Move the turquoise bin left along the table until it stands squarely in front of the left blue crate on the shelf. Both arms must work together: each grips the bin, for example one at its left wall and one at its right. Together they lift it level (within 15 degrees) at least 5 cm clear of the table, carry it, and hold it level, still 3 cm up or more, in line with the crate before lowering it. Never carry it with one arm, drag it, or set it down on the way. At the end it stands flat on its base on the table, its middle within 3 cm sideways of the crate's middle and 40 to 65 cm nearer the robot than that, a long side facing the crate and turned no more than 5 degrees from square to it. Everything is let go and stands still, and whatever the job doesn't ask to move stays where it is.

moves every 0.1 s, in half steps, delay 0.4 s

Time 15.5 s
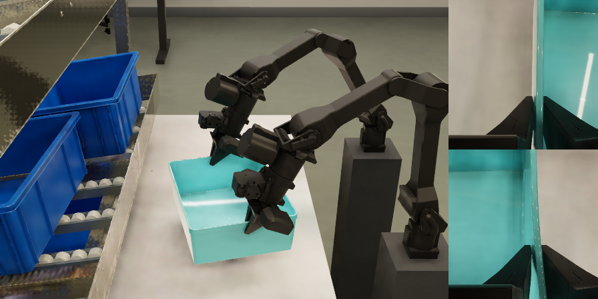C527 R495671572455588485477505597005 L515671499454589494475494597005

R518500473500510502495 L492498475500510500495
R518500473500510500495 L492500475502510500495
R518500475498508500495 L494502477502510500495
R513498481498506500495 L495502484502508500495
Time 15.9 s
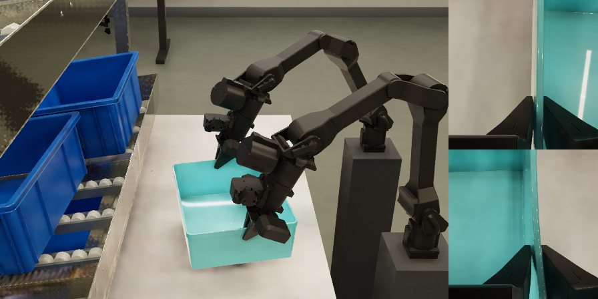C527 R498672568454588487482505598005 L514671495454589497480493598005

R511502483500506500495 L495500488500508500495
R511500481500506502495 L495500488500508500495
R513500481500506500495 L495502486502508500495
R511500483498506500495 L497500488502506500495
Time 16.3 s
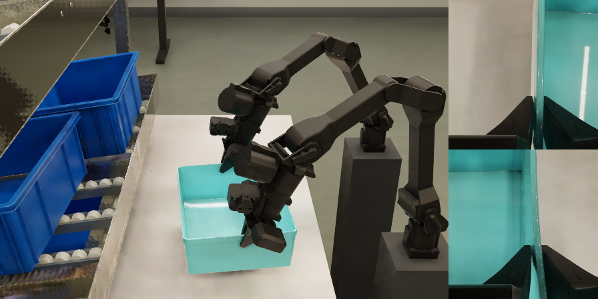C527 R501672564453588491489504599005 L512672489454589501486492599005

R509498483 L497500490500506500495
R507500486498504500495 L497500492
R507498484500504500495 L496500494502504500495
R507498486 L496500496502504500495
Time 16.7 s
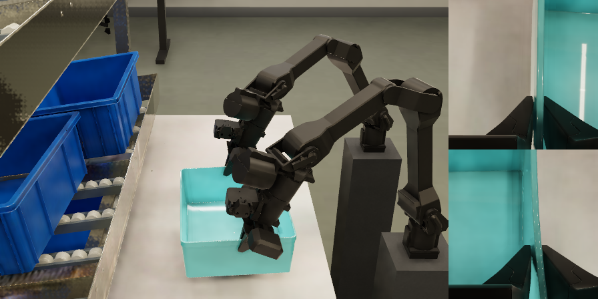C527 R504672561453588493493504600005 L511672486454589503491492599005

R507498488500504502495 L496500494502504500495
R505498488 L498500496500504500495
R507500488 L498498496500504502495
R505498488498502500495 L498500498502504500495
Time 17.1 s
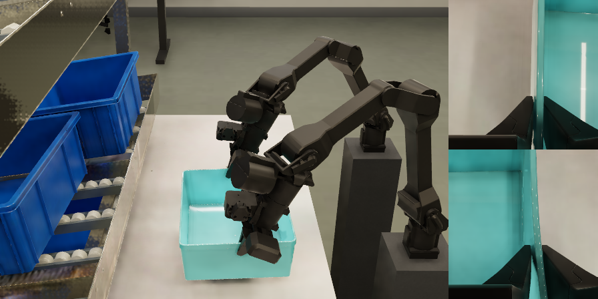C527 R505672559453588495496504600005 L511672484454589504493492599005

R507500488 L498500496502504500495
R505498488498504500495 L498500496
R505498488 L498500498500504500495
R505500488 L498500498
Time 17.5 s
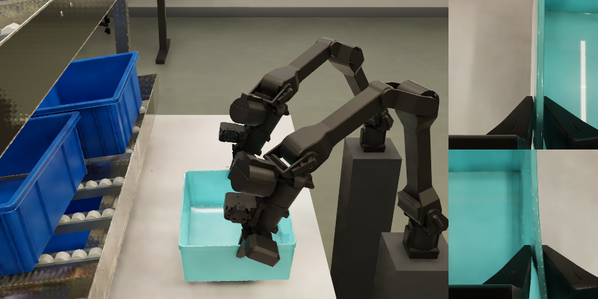C527 R506673557452588496498503600005 L510672482454589505495492600005

R505498490498502502495 L496500498502506500495
R507498488498504500495 L496500498
R505500490 L498500498
R503498492
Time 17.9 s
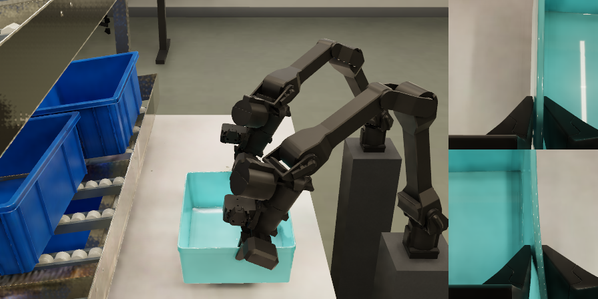C527 R507673556452588497500503600005 L510672480454589506497492600005

R500498496
R500498496
R500498496
R500496496
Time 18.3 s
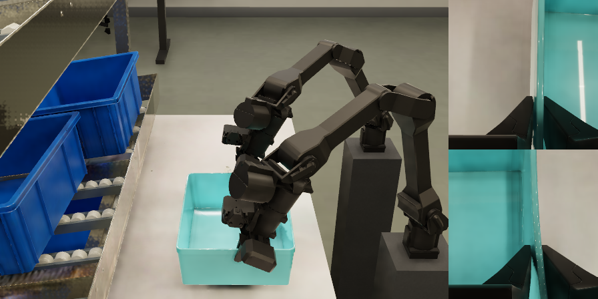C527 R508673554452588498502504600005 L509672479454588507499491600005

R500498496
R500496496 L500500504
L502500504
L500500504
R500512496 L500514504
R500522496 L500524504
R502526496 L502530504
R502524496 L502526504
R502522496 L502524504
R500518496 L500520504
R500516496 L500520506
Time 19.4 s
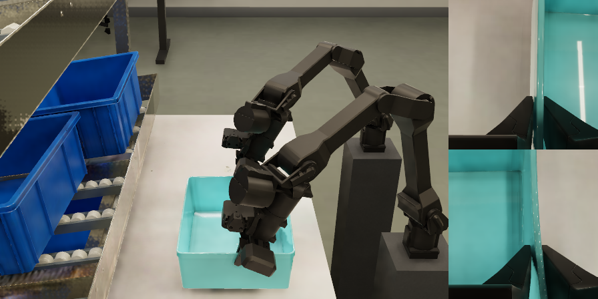C527 R508676554452588498502504600005 L509675479454588507499491600005

R500516496 L500518504
R500514498 L502516506
R500512496 L502514504
R498508496 L500510504
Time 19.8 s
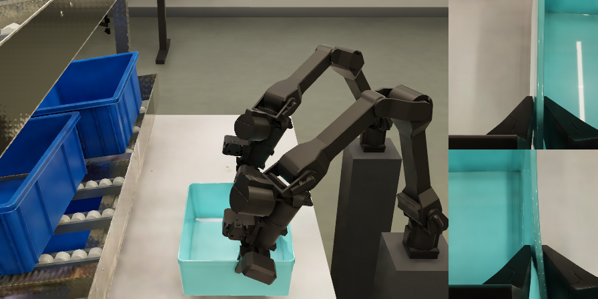C527 R509680554452588498502504600005 L510680479454588507499491600005

R500510498 L500510504
R500506496 L500510504
R500508498 L502512504
R500506496 L502510504
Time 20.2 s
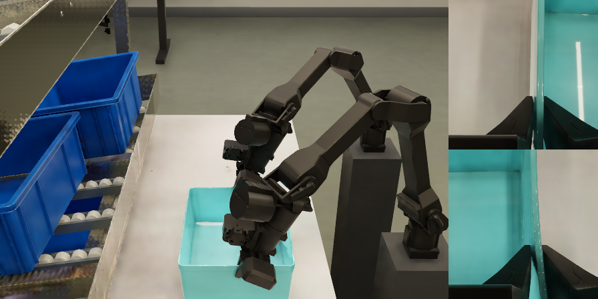C527 R509683555452588498502504600005 L510683479454588507499491600005

R500508496 L502510504
R500508496 L502510504
R500508496 L500510504
R500508498 L500512506
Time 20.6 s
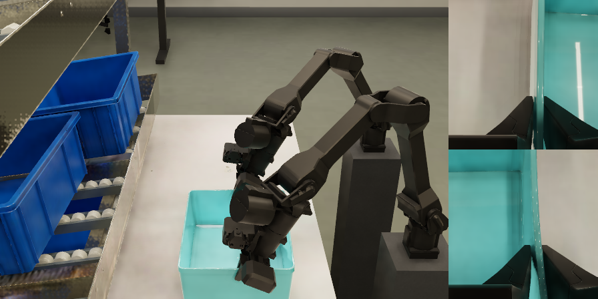C527 R509685555452588498502504600005 L510684479454588508499491600005

R500506496 L502512504
R498508496 L502512506
R498508496 L502510504
R500504498 L502508504
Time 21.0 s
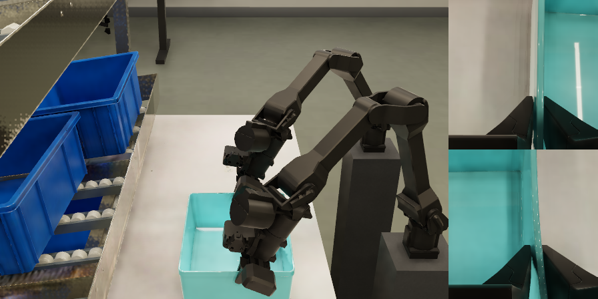C527 R509687555452588498502504600005 L510686479454588508499491600005

L502506504
L502502506
R502502496 L502502504
R502502496 L502502504
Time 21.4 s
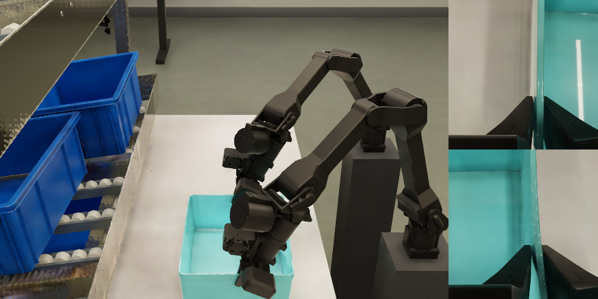C527 R508688555452588497502504600005 L510688479454588507499491600005

L502502506
L500500504
L500502506
L502502504
R500500498500500500530 L502502504502502498530
R500500498500500500530 L502500504502502498530
R500466496500500500540 L502468506502502500540
R500436502500500500528 L500436498500500500528
R498406502500500502536 L500406496498498500536
R498396504500502502523 L502396496498498500523
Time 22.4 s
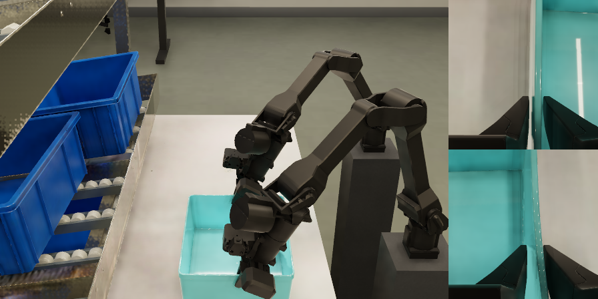C527 R509688554452588497501505600021 L510688480454588509500490599020

R498390504500500500514 L500392496500498500514
R498390504 L500394496
R500434502 L500436496
R500482504 L502478496
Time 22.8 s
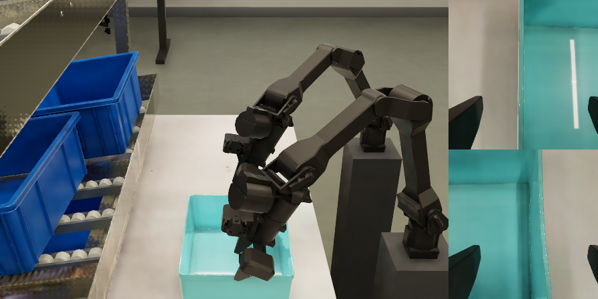C527 R509675553452588496501505600078 L509675481454588510501490599077

R500506502
hold
hold
hold
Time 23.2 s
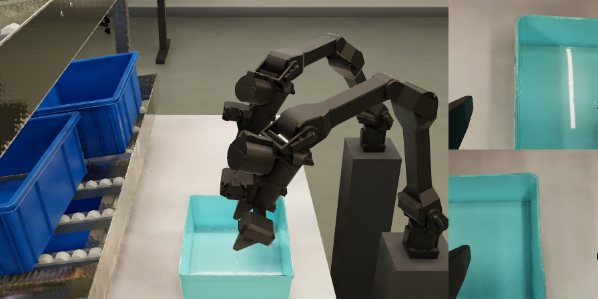C527 R508658553452587495501506600086 L509658481454588510501489599085

hold
hold
hold
hold
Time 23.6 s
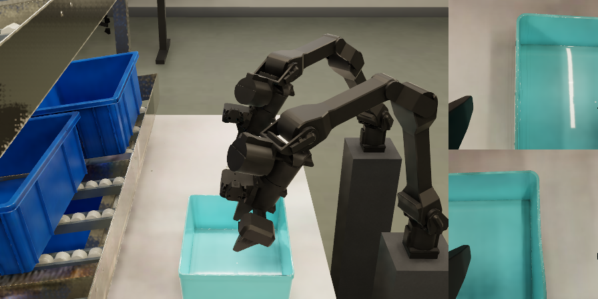C527 R508659553452588496501506600086 L509659481454588510501489599085

hold
hold
hold
hold
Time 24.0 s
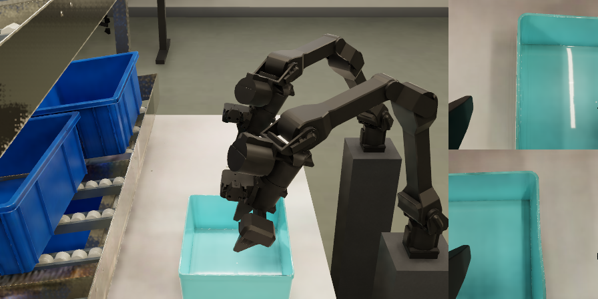C527 R508659553452588496501505600086 L509659480454588510501489599085

hold
hold
hold
hold
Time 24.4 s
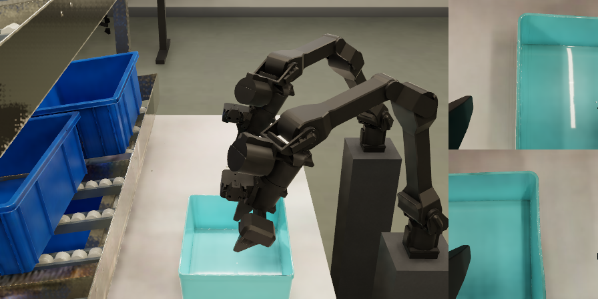C527 R508659553452588496501505600086 L509659480454588510501489599085

hold
